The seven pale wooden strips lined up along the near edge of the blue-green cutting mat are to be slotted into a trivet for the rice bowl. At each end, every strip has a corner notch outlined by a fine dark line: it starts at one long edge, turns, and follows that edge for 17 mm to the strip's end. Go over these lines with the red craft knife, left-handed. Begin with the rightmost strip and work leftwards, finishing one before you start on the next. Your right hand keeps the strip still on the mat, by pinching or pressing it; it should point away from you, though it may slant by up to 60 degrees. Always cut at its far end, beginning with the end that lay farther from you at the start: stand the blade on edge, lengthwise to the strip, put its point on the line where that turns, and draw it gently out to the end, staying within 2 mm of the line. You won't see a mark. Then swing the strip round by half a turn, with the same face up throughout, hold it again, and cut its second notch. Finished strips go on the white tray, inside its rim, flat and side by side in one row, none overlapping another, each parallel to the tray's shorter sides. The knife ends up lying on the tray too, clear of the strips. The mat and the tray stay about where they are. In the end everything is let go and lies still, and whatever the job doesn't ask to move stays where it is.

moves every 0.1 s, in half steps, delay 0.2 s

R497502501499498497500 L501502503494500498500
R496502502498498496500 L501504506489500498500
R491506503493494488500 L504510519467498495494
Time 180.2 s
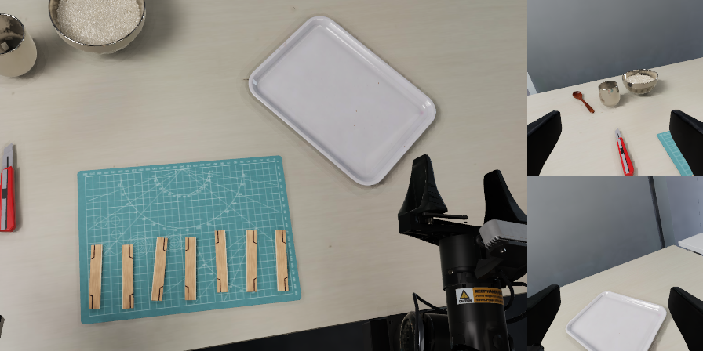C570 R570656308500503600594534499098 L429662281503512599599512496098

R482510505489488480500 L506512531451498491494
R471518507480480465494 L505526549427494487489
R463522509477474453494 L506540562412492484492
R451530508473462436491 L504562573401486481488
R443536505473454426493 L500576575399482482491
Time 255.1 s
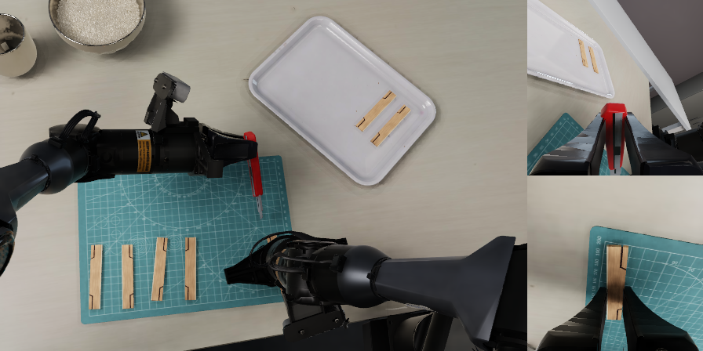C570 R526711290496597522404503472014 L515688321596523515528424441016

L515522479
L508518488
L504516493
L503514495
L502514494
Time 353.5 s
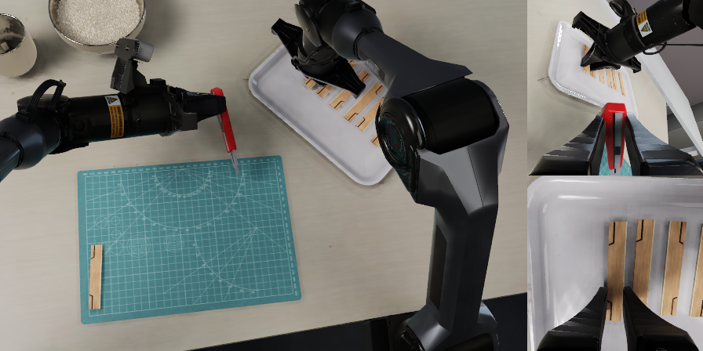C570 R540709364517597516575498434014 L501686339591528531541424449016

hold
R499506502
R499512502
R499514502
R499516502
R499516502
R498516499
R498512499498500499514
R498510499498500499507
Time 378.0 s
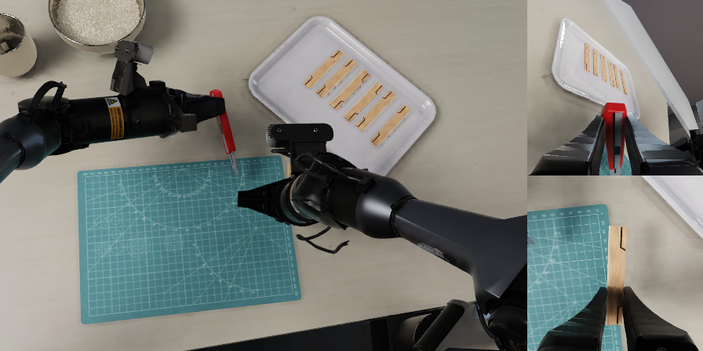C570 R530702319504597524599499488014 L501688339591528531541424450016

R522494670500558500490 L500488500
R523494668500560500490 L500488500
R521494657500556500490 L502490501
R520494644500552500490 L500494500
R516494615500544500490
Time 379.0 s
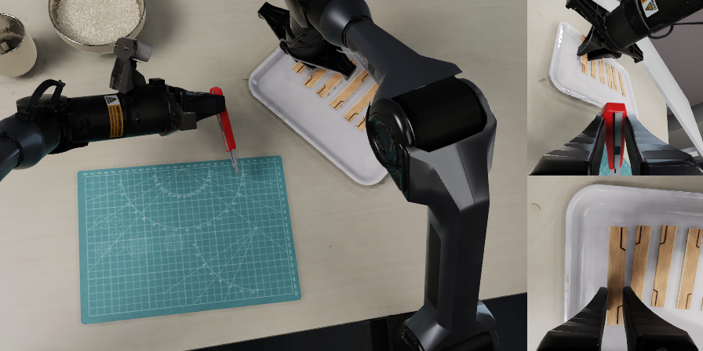C570 R535705369517597517577498436014 L501686339591528532541424449016

R499516504
R499508504
R498498506
R498494506
R499494504
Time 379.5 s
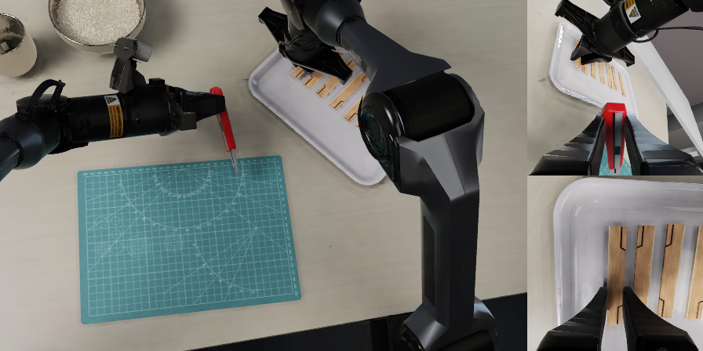C570 R536710369518597515576496435014 L501686339591528532541424449016

R499494504
R499494504
R499494504
R501494503
R501494503
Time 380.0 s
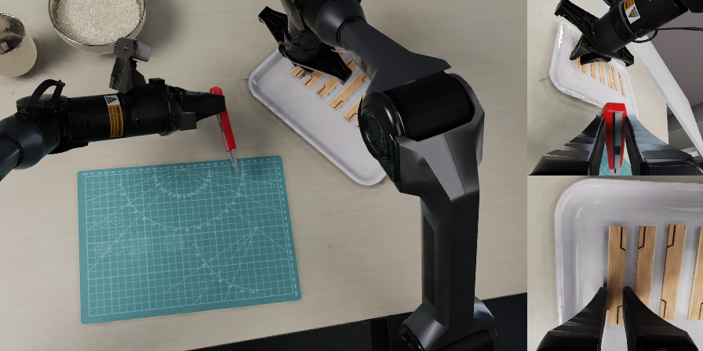C570 R536710370517597516576497435014 L501686339591528532541424449016

R499494502
R499496502
R497496501
R497496501
R500496500
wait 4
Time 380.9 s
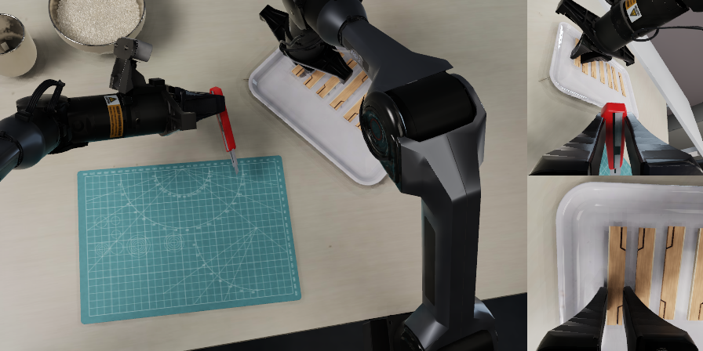C570 R536709370517597516575498434014 L501686339591528532541424449016

R500506500
R497512501
R497514501
R498516499
R498516499 L503498502499496502490
R499514497 L505496503501494503490
R501512498498500499514 L514486507501482506490
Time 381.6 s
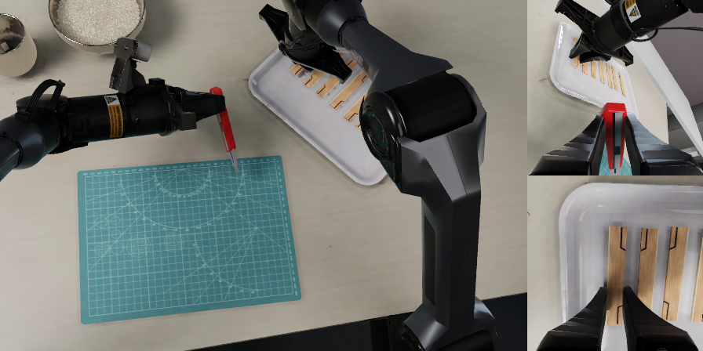C570 R535710370516597517575499434014 L501686340590528532542425449016

R501510498499500497507 L525478512501470506490
R499498497498498496505 L538472519497456508490
R501486496 L545470526493446510490
R507464493501496496500 L549478531483438510490
R512442489504496493500 L551486532474434509490
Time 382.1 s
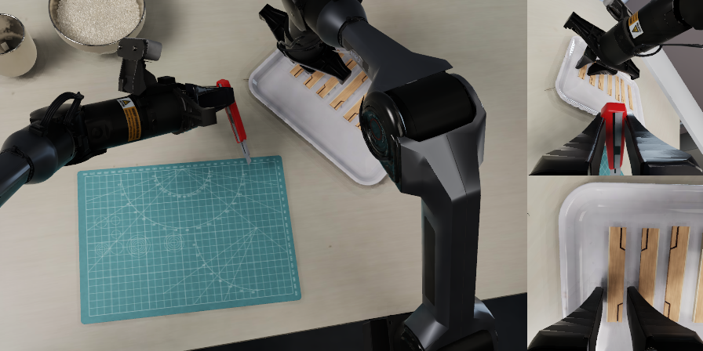C570 R535710370516597517575499434021 L506682342580534550556428459016

R534420475511492488500 L554500534459436506490
R557414459514488483500 L555510533450440502490
R589424437519480479500 L549530531443448498490
R568450454516484484500 L536542518449464497490
R580456453520480485500 L540558513441470494490
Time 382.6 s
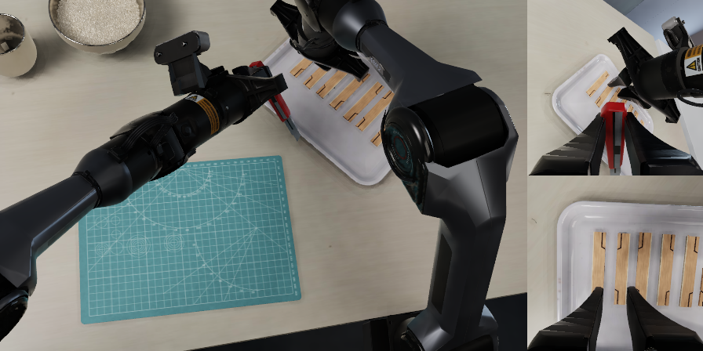C570 R544695362522594525578499438021 L517682349550554568568427509016

R598464441520476485529 L551570513430476489490
R626468421520472485529 L560582514419478484490
R637478416515470488516 L558590508423488482490
R635486415510468492500 L546590507430496479490
R629492416506466495500 L531570504449502482490
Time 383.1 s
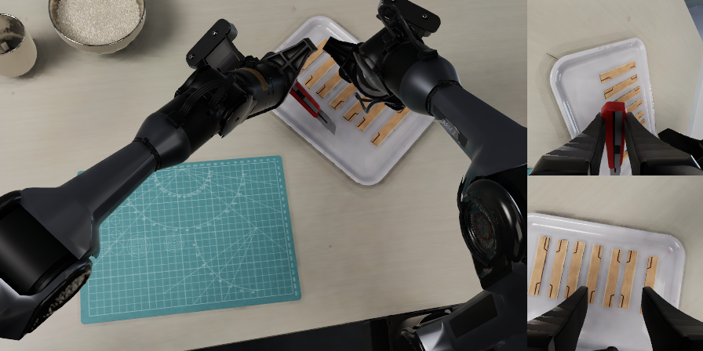C570 R567689347523589539586500449049 L527695353546577544557436552016

R625494416505466496500 L523552501464504485490
R606496427504470498500 L516528498481504489490
R589496437503472499500 L511514498490502493490
R561494460501478498500 L507506497
R541494475502484497500 L506502499
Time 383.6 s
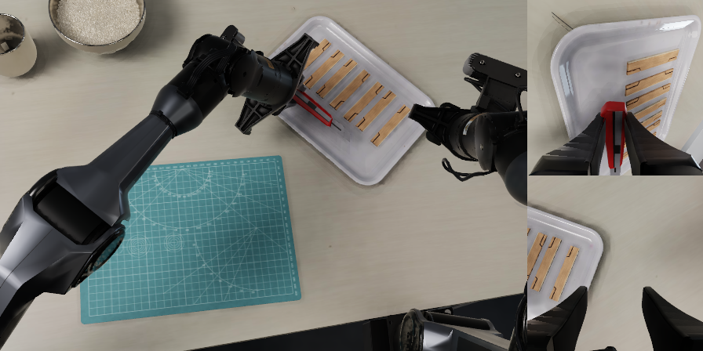C570 R591688330515589544594501466049 L530703353553580528553444564016

R520496489501490498500 L504504501
R509498494 L504504501
L503506499
L501504498
hold
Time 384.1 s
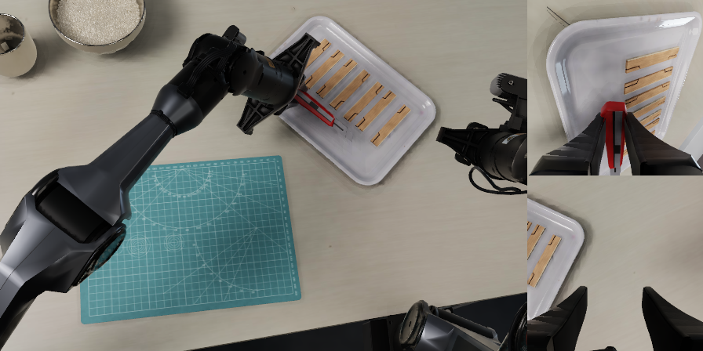C570 R594688328513588545596501471049 L531703354553580527552444564016

hold
hold
L500504500
L500506500
L500512500
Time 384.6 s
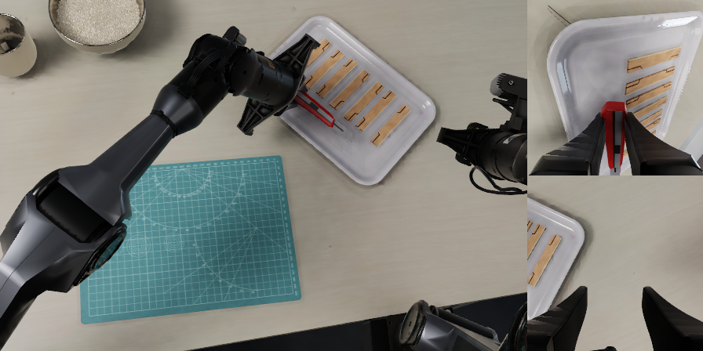C570 R594688328513588546596501472049 L531704353553580527552444564016

L500518500
L499522502
L501522503
L501516503
L501512503
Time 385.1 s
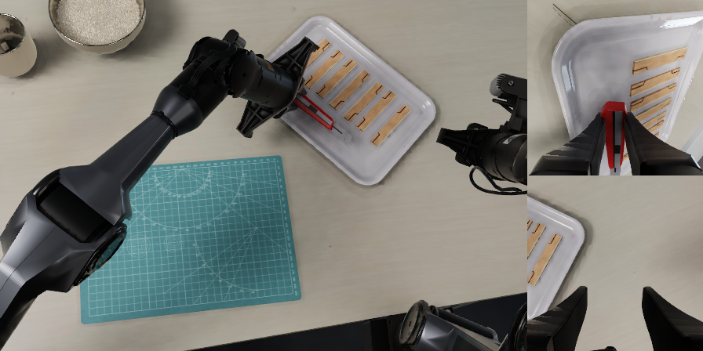C570 R594688327513588545596501472049 L531706353553581526552444565016

L501506503
L501504503
hold
L501502503
L501500503503500499514
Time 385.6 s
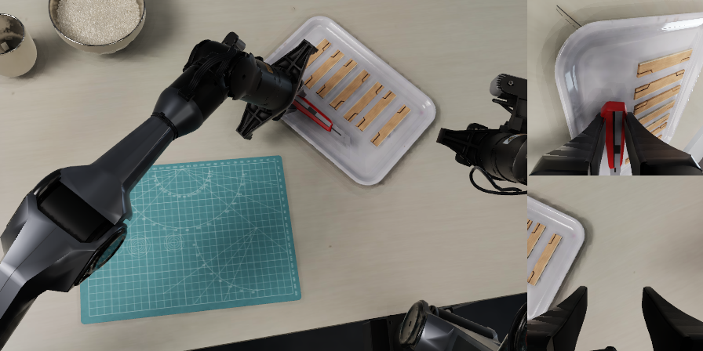C570 R594688327513588545596501472049 L531707353553580526552444564016

L500498500502500501513
L500498500502500501510
hold
hold
hold
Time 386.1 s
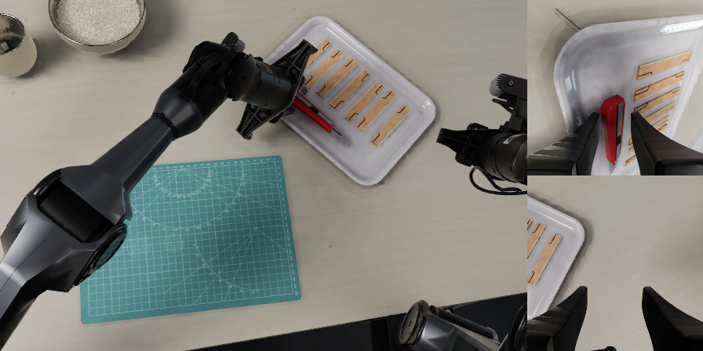C570 R594688327513588545596501472049 L531707354553580527552444564028

hold
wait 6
L501496498
L498492499
L497474498
L493458496
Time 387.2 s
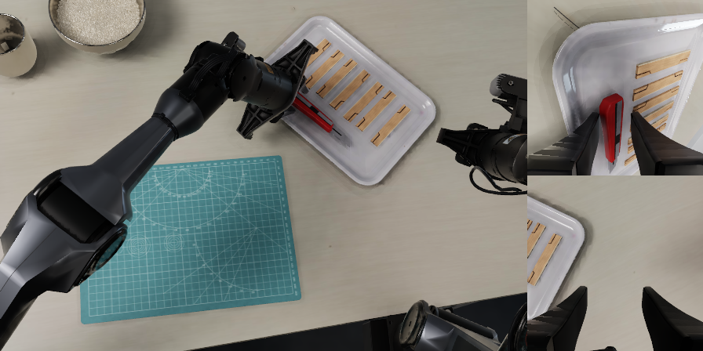C570 R594688327513588545596501472049 L531707354553580527552444564028

L481438485
L471422478
L452430460500500500522
L438446448500500500522
L427470433499500497512
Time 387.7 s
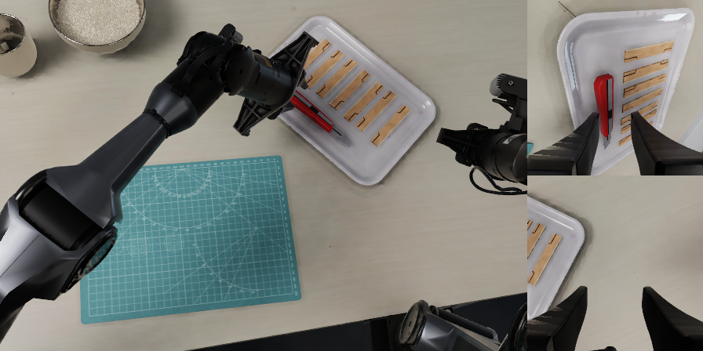C570 R594688328513588545596501472049 L527695349552581527553444564038

L422484426
L429492430
L438494438
L456494458
L469496474
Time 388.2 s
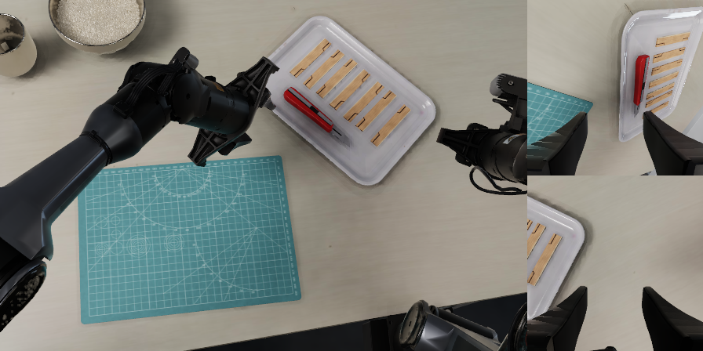C570 R594688328513588545596501472049 L512691333553581525554445564050

L484496492
L492498502
L496498507
L496500507
L496500507
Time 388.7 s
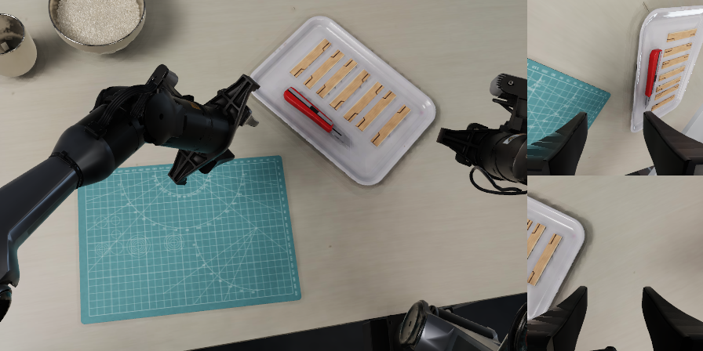C570 R594688328513588545596501472049 L509690329553581526553444563050

L498500506
L498498506
hold
hold
hold
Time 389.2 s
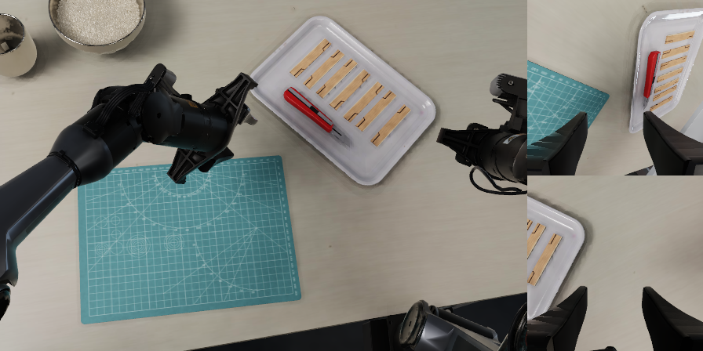C570 R594688328513588545596501472049 L508690329554580527552444564050

hold
hold
hold
hold
hold
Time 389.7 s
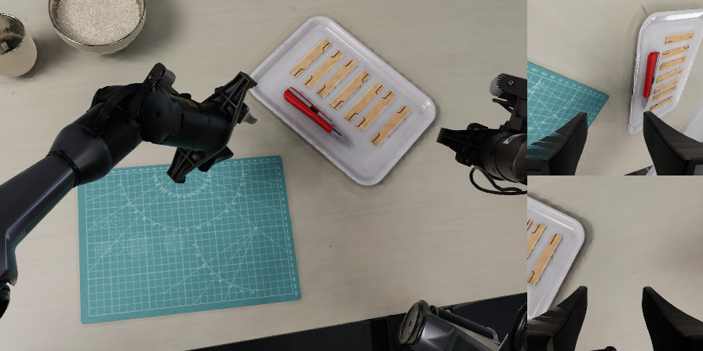C570 R594688328513588545596501472049 L508690329554580527552443564050

hold
hold
hold
hold
hold
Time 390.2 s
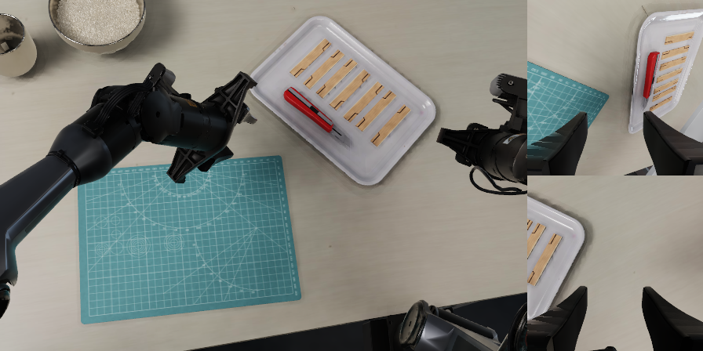C570 R594688328513588545596501472049 L508690329554580527552443564050

hold
hold
hold
hold
hold
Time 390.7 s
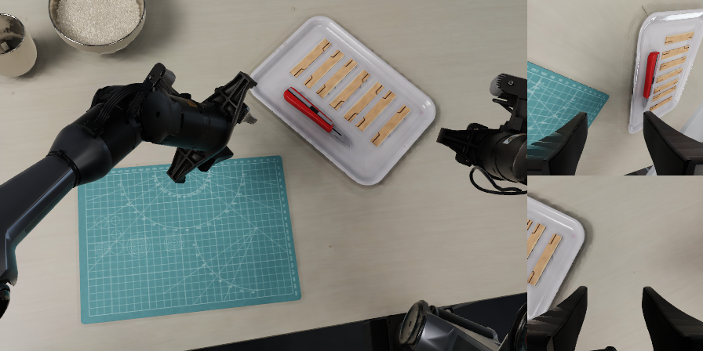C570 R594688328513588545596501472049 L508690329554580527552443564050

done
